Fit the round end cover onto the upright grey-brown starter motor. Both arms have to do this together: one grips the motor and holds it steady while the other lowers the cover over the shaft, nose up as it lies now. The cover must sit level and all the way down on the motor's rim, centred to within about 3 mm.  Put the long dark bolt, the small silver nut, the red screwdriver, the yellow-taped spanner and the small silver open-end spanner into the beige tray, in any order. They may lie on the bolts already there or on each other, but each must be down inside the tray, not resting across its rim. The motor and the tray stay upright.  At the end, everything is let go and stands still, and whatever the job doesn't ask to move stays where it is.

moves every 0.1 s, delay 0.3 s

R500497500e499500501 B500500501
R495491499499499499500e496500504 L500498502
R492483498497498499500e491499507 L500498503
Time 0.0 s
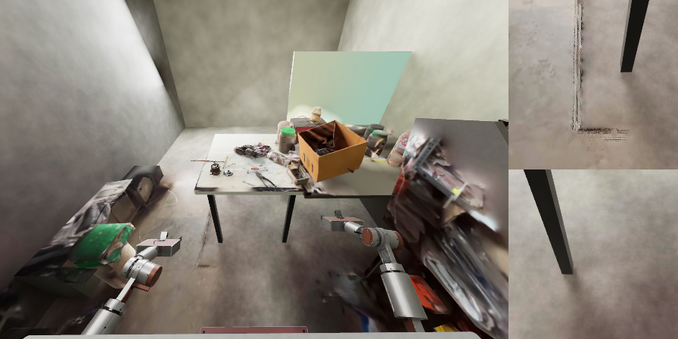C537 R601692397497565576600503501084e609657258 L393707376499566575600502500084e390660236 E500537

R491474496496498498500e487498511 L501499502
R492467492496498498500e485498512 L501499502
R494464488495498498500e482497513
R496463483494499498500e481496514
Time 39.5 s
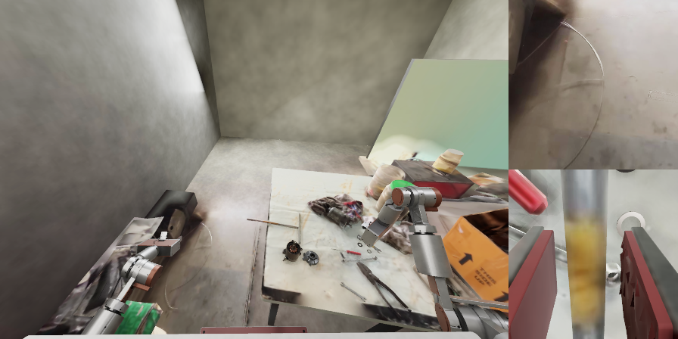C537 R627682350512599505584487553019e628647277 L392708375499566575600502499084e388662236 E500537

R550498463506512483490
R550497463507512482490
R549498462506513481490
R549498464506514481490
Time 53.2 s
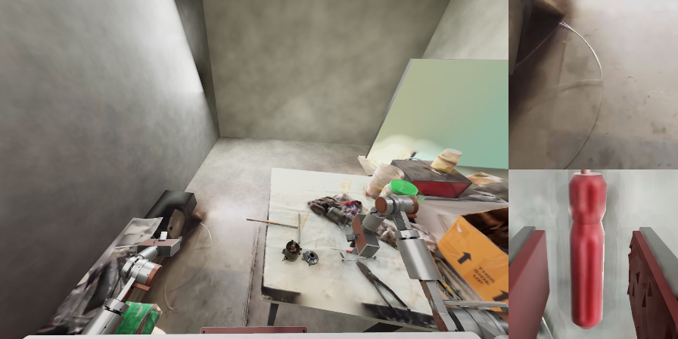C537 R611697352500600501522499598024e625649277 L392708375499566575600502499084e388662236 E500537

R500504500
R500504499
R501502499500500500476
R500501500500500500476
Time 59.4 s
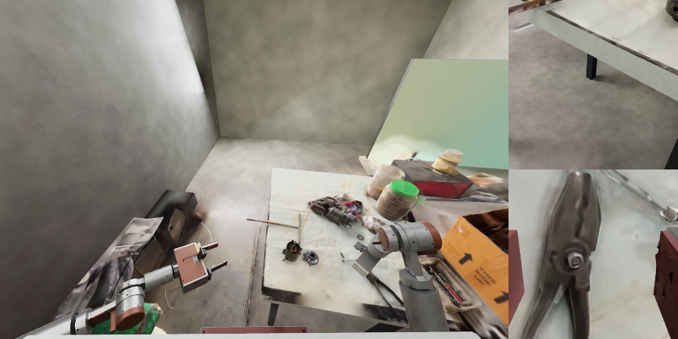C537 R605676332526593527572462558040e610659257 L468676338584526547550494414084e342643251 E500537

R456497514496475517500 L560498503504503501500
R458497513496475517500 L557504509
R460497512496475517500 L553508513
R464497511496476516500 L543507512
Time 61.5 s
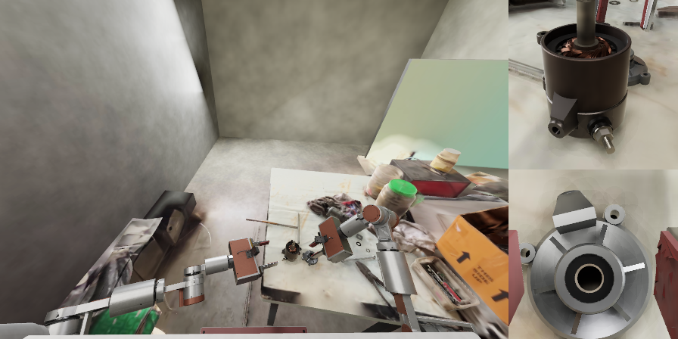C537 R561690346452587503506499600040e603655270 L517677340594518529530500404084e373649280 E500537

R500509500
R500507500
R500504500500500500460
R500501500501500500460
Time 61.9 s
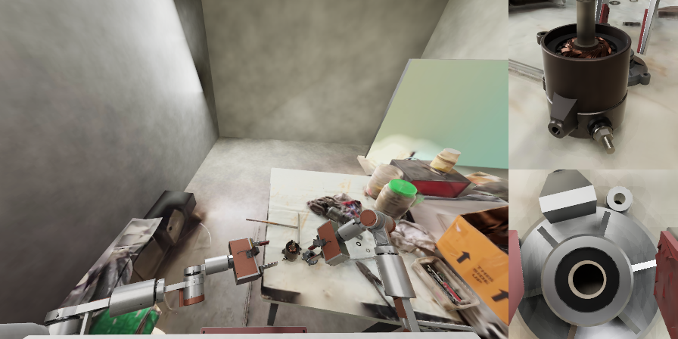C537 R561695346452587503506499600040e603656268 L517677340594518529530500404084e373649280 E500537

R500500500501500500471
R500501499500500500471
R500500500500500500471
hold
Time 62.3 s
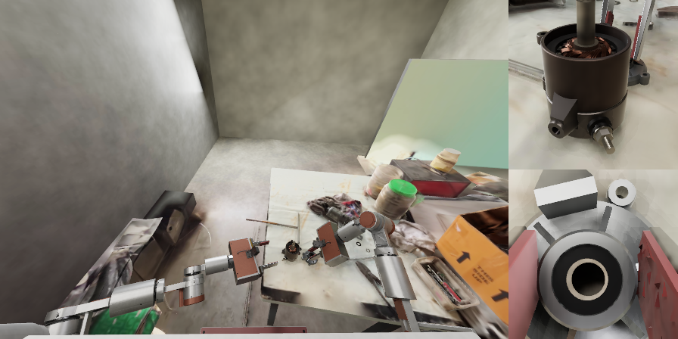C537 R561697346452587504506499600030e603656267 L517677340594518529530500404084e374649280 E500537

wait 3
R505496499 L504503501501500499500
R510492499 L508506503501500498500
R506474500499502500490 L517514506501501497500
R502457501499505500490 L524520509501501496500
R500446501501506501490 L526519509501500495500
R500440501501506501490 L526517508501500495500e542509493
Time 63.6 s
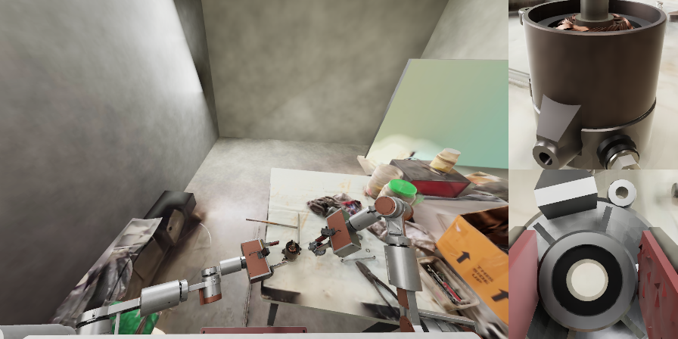C537 R564671346452587508516500599029e602653275 L530687346595509529529500404084e393653280 E500537

R459482505500526500490 L516501505
R453493505500528500490 L516500505
R461500503501522500490 L512499504e519501496
R471504502501517500490 L509499503e516502493
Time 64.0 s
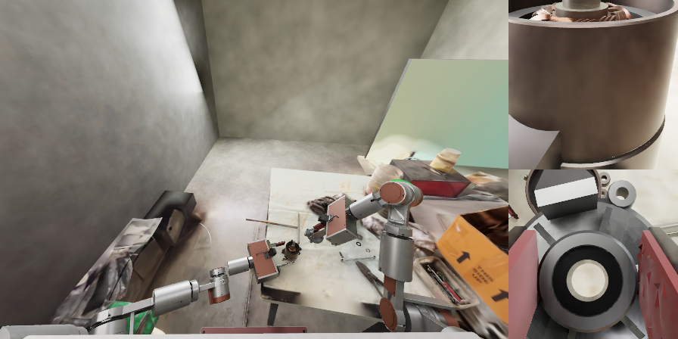C537 R557653347455587518537500593029e594650283 L536689347595509529529499404084e401653280 E500537

R484515501500509500490 L506500500501500500460
R494524500 L502499499501500500460
R498520499e511508488 L500500500500500500460
R500514499e512505493 L500500500500500500460
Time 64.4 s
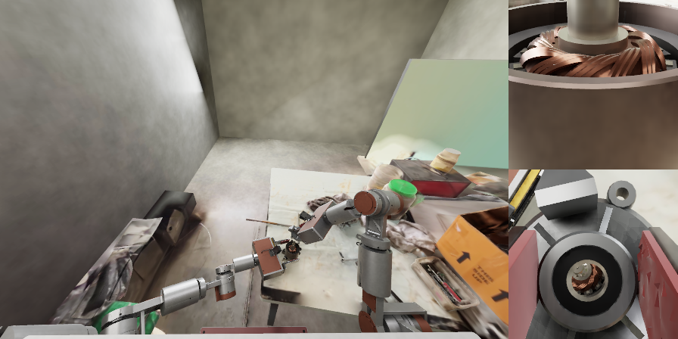C537 R540653349464587533568500573029e577651276 L542689349595508529529500404075e409653279 E500537

R501507500 L500500500500500500460
L500500500500500500460
hold
hold
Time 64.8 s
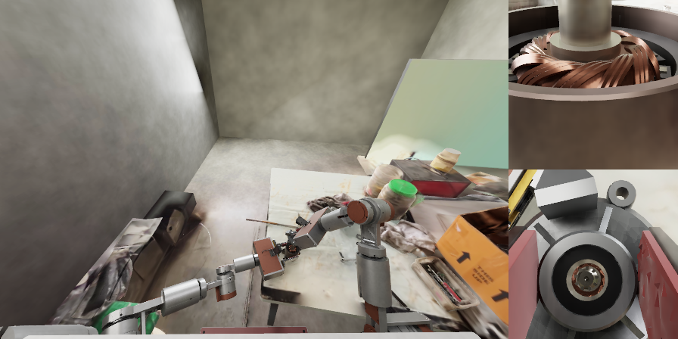C537 R539660349464587534568500573029e579654271 L542689349595508529529500404061e409653279 E500537

R499504499
R499508499
R499510499
R499510500
R499509500
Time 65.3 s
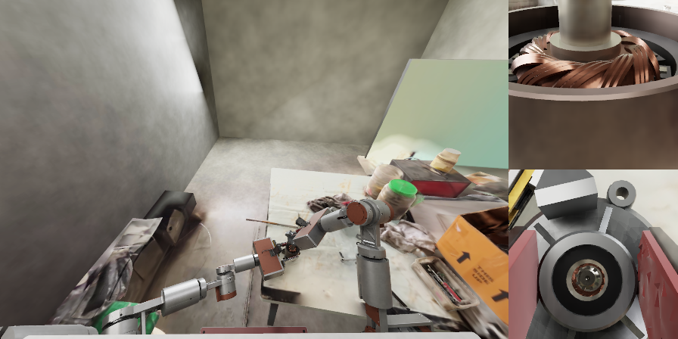C537 R539661349464587534569500573029e579654270 L542689349595508529529500404061e409653279 E500537

R500509499
R501510499
R500511500e507503495
R500512500e507503495
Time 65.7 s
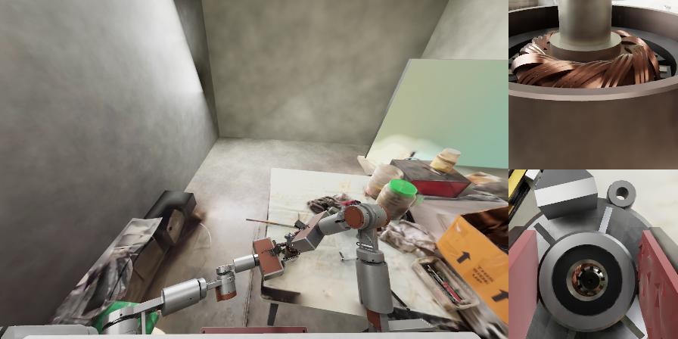C537 R538665349464587534569500573029e580656267 L542689349595508529529500404061e409653279 E500537

R501512500
R500513500
R500513500
R500510499
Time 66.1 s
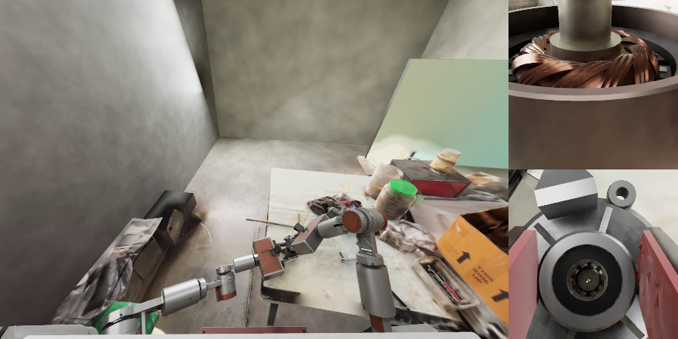C537 R538670349464587534569500573029e582657264 L542689349595508529529500404061e409653279 E500537

R500508499
R500506500
R500504500
R500503500
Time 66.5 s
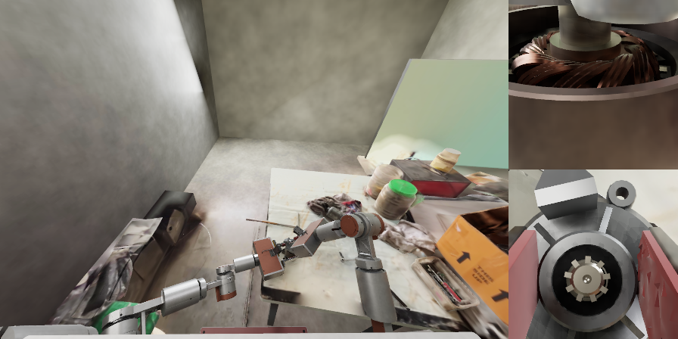C537 R538675349464587534569500573029e583658261 L542689349595508529529500404061e409653279 E500537

R500503500
R500503500
R500503500
hold
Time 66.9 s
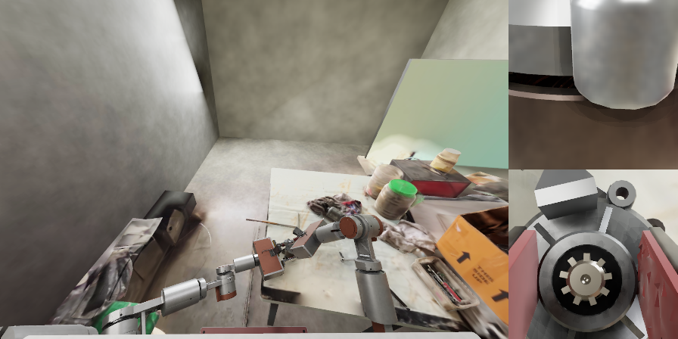C537 R538677349464587534569500573029e583658260 L542689349595508529529500404061e409653279 E500537

hold
hold
hold
R500500500500500500514 L500500500500500500524
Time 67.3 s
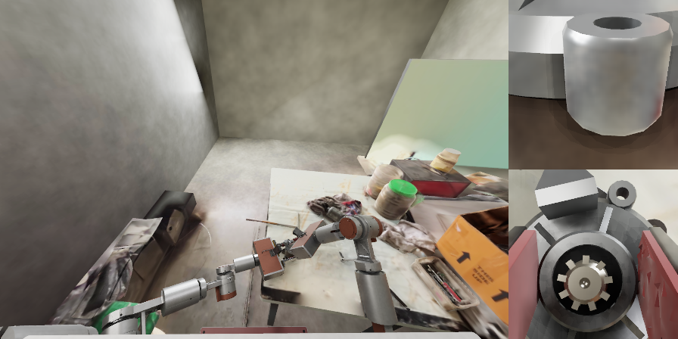C537 R538677349464587534569500573029e583658260 L542689349595508529529500404061e409653279 E500537

R500500499500500500514 L500500500500500500524
R500500499500500500508 L500501500500500500516
hold
hold
hold
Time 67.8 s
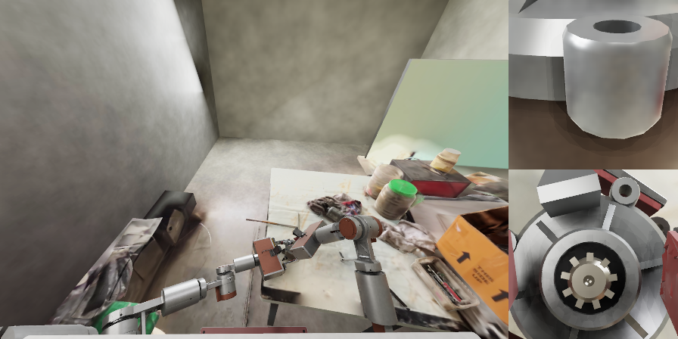C537 R538678349464587534569500573044e583658259 L542689349595508529529500404084e409653279 E500537

R500494500 L494500498
R500487500 L488500497
R500472501 L473499493
R500459501 L461497488
R500460501 L459486487
R499465501 L462472489e452501488
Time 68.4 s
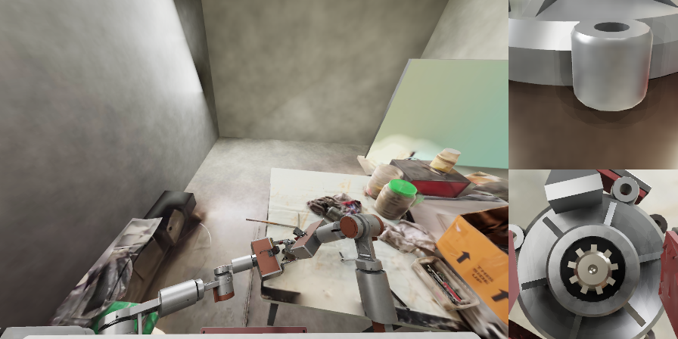C537 R539674348465588533568500573043e583658262 L538688348595507529529500404084e404653278 E500537

R499476501 L469474491e461499490
R500485501 L475479493
R500493501 L483486495
L490492497
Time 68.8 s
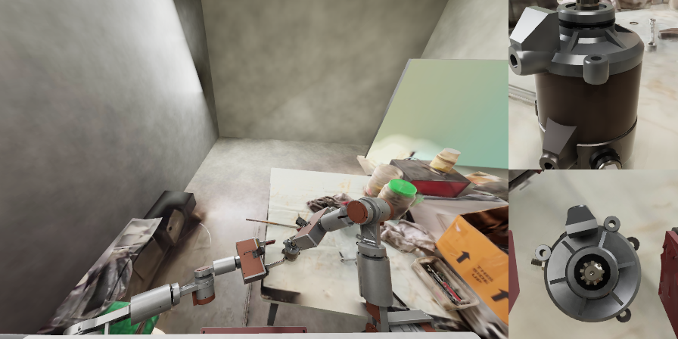C537 R538659349465587533568500573043e580654272 L522679343595507529529500404084e386655273 E500537

Re506500502 L496498499
Re506500502
hold
hold
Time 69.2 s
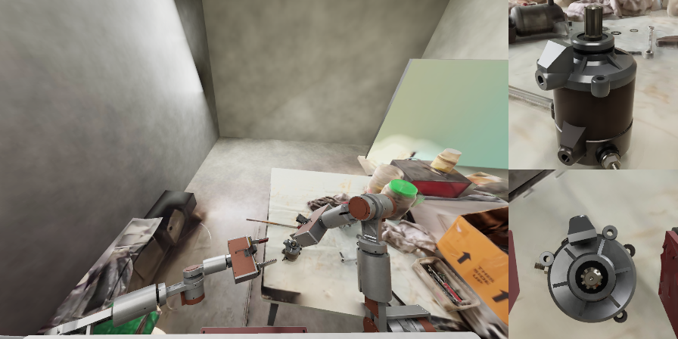C537 R539656349465587533568500573043e579653274 L516674341595508529529500404084e377654272 E500537

hold
hold
hold
hold
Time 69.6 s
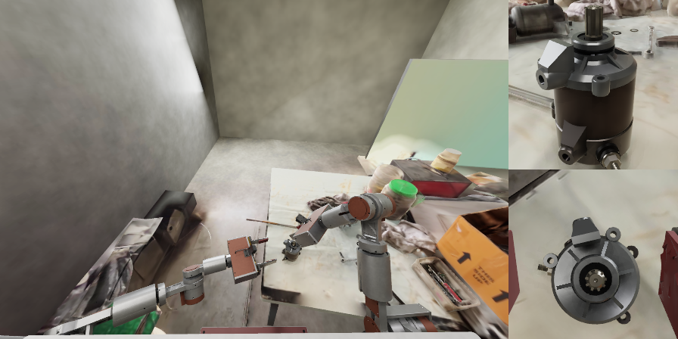C537 R538656348464587533568500573043e580653275 L516673341595508529529500404084e377654272 E500537

hold
hold
hold
hold
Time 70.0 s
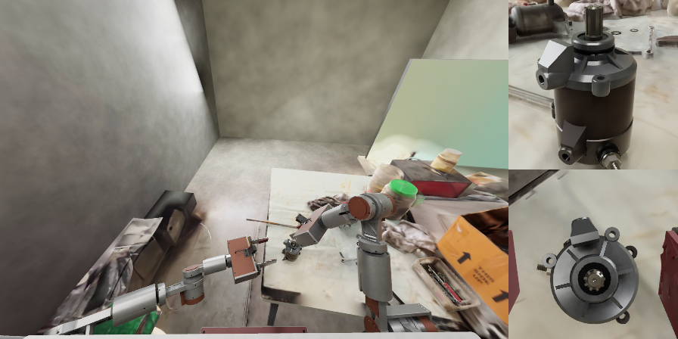C537 R538656349464587533568500573043e580653275 L516673341595508529529500404084e377654272 E500537

hold
hold
hold
hold
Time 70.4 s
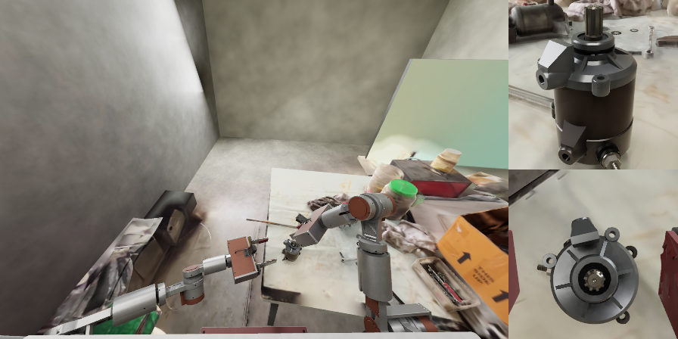C537 R538656349464587533568500573043e580653275 L516673341595508529529500404084e377654272 E500537

done
